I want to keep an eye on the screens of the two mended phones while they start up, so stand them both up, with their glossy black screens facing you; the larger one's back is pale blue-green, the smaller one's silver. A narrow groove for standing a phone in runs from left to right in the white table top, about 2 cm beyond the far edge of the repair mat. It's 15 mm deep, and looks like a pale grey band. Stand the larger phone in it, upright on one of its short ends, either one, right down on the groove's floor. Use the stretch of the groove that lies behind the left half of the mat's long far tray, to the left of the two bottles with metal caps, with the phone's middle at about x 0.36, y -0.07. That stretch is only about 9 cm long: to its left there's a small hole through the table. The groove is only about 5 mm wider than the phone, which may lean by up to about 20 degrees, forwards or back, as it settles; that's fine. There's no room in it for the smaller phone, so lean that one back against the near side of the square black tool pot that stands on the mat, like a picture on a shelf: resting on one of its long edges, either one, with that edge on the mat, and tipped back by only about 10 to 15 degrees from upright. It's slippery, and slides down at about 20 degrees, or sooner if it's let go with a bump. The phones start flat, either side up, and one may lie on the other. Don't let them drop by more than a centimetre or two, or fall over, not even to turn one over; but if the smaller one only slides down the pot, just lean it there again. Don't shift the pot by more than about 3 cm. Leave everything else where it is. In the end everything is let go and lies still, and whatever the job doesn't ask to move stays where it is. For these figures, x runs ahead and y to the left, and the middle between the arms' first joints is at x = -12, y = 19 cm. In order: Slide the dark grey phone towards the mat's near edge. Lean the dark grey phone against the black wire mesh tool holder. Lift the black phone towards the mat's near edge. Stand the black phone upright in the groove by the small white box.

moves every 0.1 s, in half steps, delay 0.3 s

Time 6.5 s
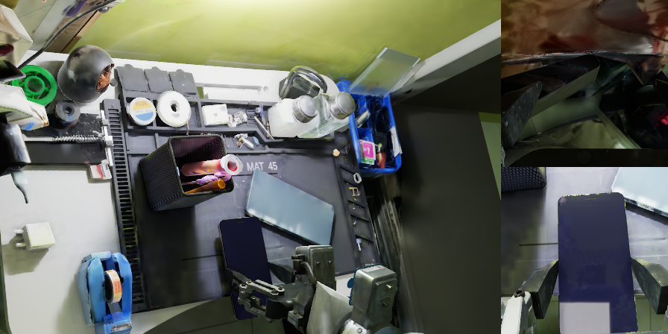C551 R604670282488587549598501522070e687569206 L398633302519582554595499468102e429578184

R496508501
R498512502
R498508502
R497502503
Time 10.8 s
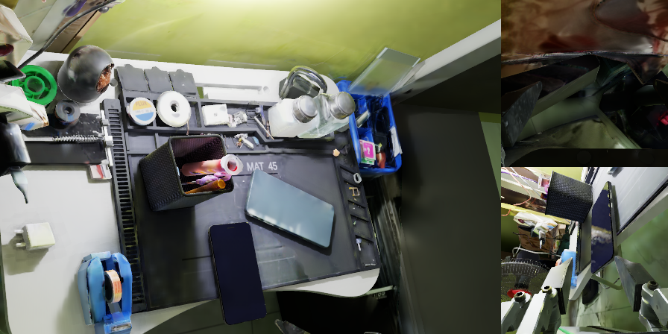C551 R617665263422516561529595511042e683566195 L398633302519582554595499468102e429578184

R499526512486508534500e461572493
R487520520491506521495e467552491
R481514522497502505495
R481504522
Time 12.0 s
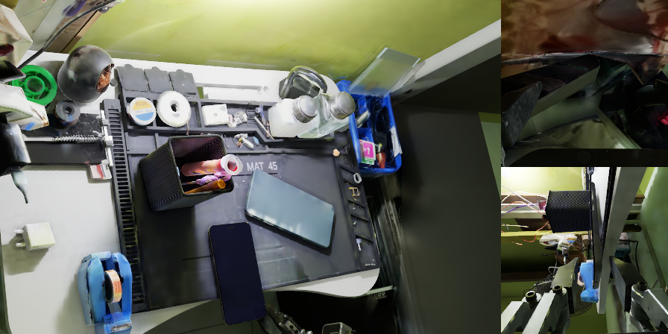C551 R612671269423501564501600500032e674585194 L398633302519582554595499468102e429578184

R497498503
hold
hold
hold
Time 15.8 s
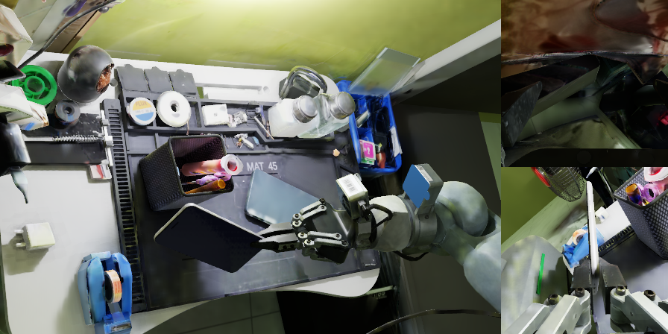C551 R594651288409535479499549587009e689575234 L398633302519582554595499468102e429578184

R502514529523478489492
R502512527519482490492
R501510523516486491492e497498530
R499504514509492496492e503486523
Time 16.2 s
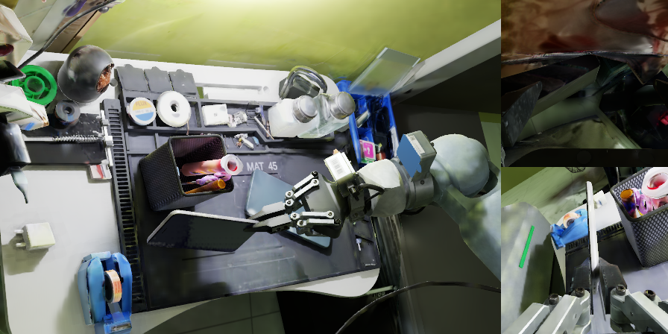C551 R593654292417547471488536592009e688577241 L398633302519582554595499468102e429578184

R502504509507494497492
R504506511509492496492
R503508515510490494492
R501504515509490496492
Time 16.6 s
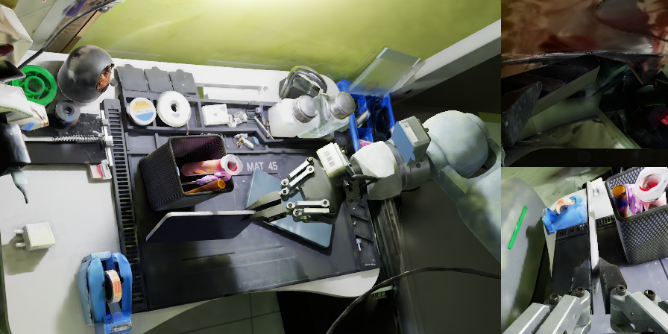C551 R594656295422554468481529594009e687577246 L398633302519582554595499468102e429578184

R501506515509492496492e499488522
R502504511507494497492e503482521
R501500506
R499498504
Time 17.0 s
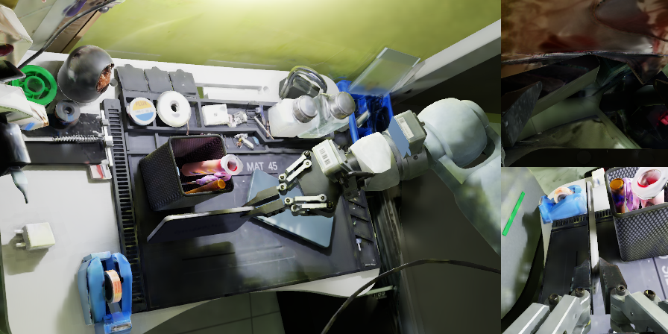C551 R594657297427559466475523594009e686578248 L398633302519582554595499468102e429578184

R501498504
hold
hold
hold
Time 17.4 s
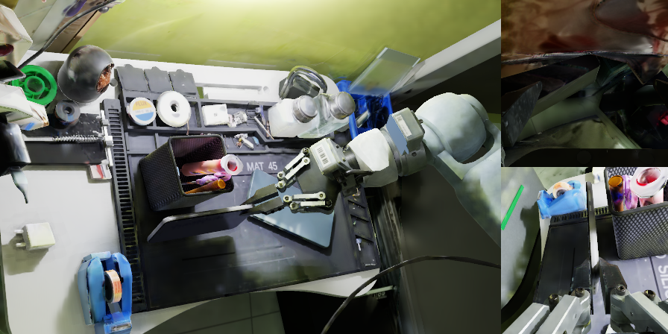C551 R594658298428560466474522594009e686577250 L398633302519582554595499468102e429578184

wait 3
R499502506
R500504510500502500492
R500504510
R500504510
R500506510500502500492e501490515
R500506508e503486515
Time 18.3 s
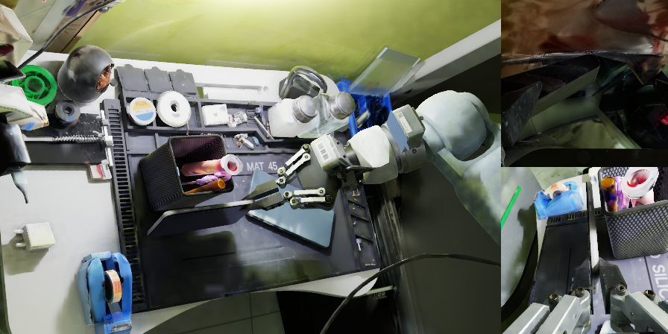C551 R594658300427560467475521594009e686577251 L398633302519582554595499468102e429578184

R503506505
R499504506
R497506503
R498508502
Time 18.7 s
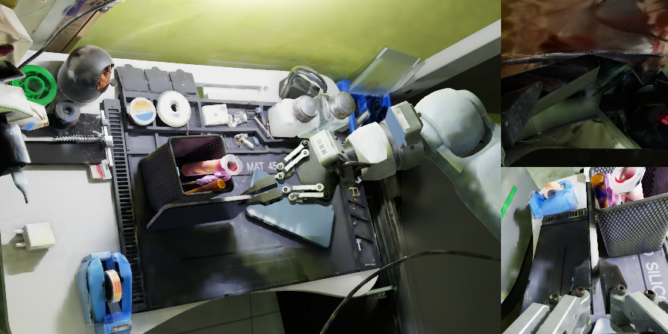C551 R594659302427560467475522595009e686576253 L398633302519582554595499468102e429578184

R500508500
R500506500e502488511
R500508500e501486513
R502508498
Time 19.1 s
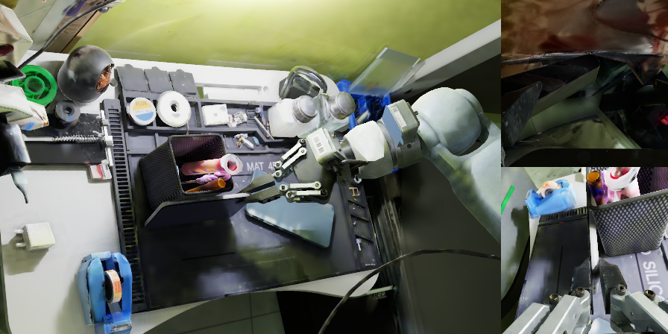C551 R594660302427560468476521595009e685577254 L398633302519582554595499468102e429578184

R502508498
R500500500
hold
hold
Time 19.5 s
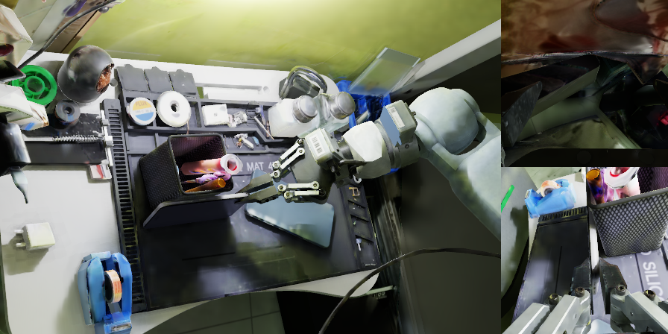C551 R594660303427560467475521595009e685575255 L398633302519582554595499468102e429578184

hold
hold
R500500500500500500514
R500500500500500502512
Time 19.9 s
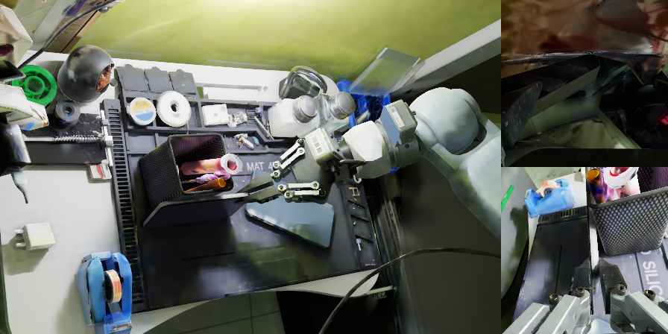C551 R594660303427560467475522595009e685575255 L398633302519582554595499468102e429578184

R500500500500500502509
hold
hold
hold
hold
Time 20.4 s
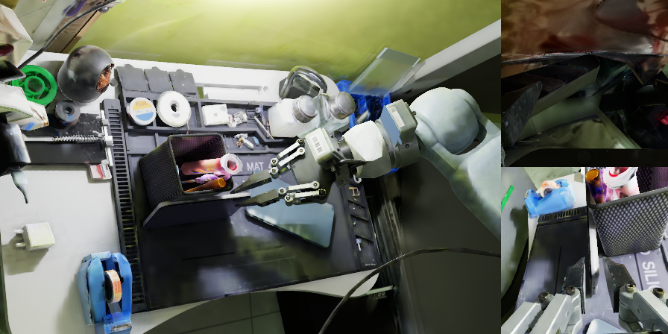C551 R594660303427560467475521595019e685575255 L398633302519582554595499468102e429578184

R509492504
R521484509
R529480515
R533476518
R548474515506506493519
R562474516509512488519e529424480
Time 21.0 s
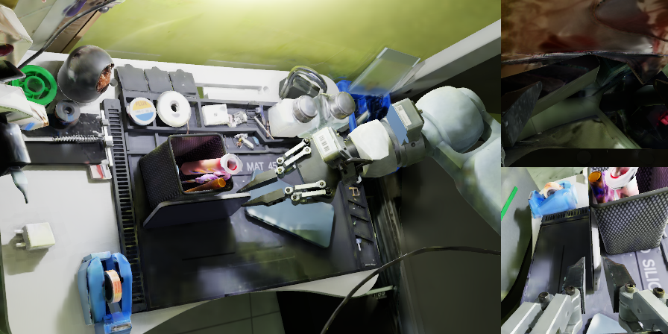C551 R596658303426559467475522594019e686573255 L398633302519582554595499468102e429578184

R569480505510518484540
R569488495511522480538
R544494485505512485527
R541498482505512487538
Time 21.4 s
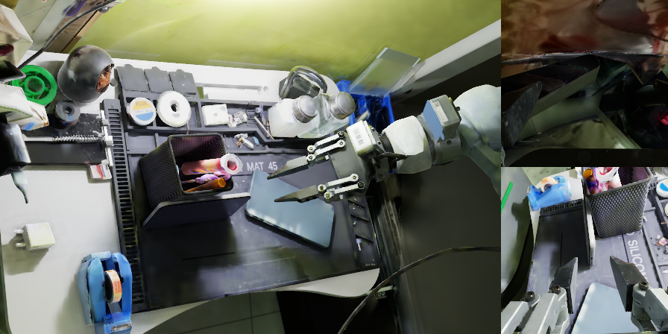C551 R607653307428564475483519597039e690563252 L398633302519582554595499468102e429578184

R557500490510522482530
R548500488505514485520
R535506481503510488507
R541512491507516487500
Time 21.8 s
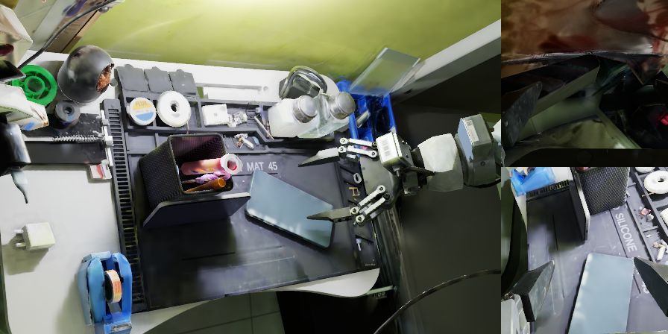C551 R619652307434574490499513599087e693544247 L398633302519582554595499468102e429578184

R548512488505516485500
R521506486502508492500
R517506489501506494500
R522508495504508493500
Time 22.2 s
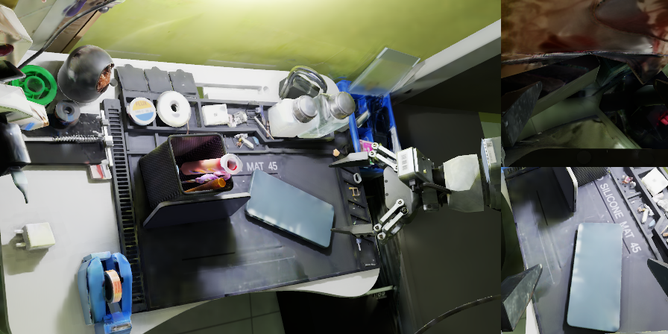C551 R628653307441581501511507599100e693530244 L398633302519582554595499468102e429578184

R522508493504506493500
R516506491501506494500
R514506493501504494500
R513506495501504496500
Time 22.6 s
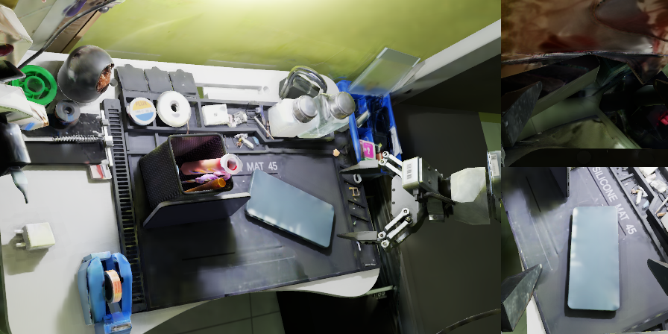C551 R633654306446584507517503598100e692524244 L398633302519582554595499468102e429578184

R513504495501504496500
R515504495501506496500e493480505
R511504494501504496500
R505502495
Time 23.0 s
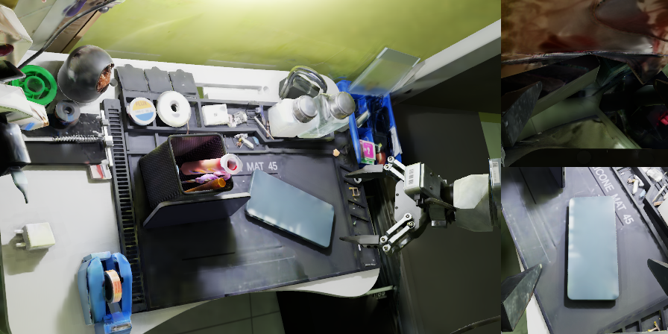C551 R636655305449586510521501598100e691520243 L398633302519582554595499468102e429578184

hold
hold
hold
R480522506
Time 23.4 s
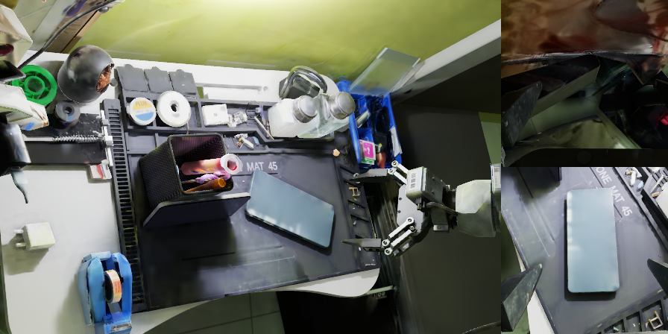C551 R638656304451586511523501597100e691520244 L398633302519582554595499468102e429578184

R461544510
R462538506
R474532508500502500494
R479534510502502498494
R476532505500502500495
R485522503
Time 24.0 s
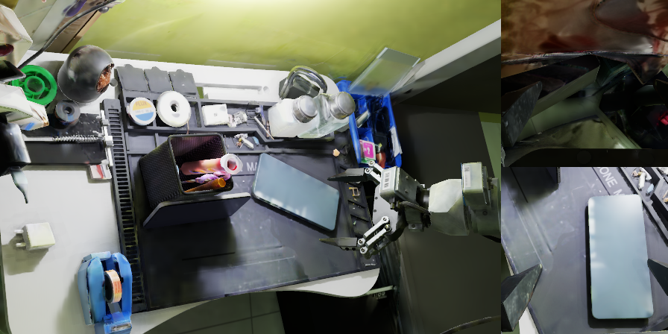C551 R631663306451587511523500597099e693528245 L398633302519582554595499468102e429578184

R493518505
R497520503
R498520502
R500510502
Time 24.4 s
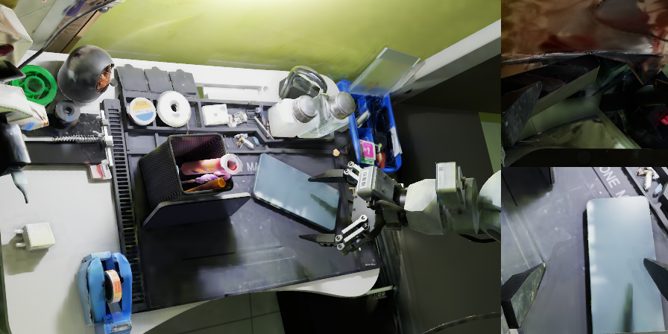C551 R628668307451587512524500597095e693534246 L398633302519582554595499468102e429578184

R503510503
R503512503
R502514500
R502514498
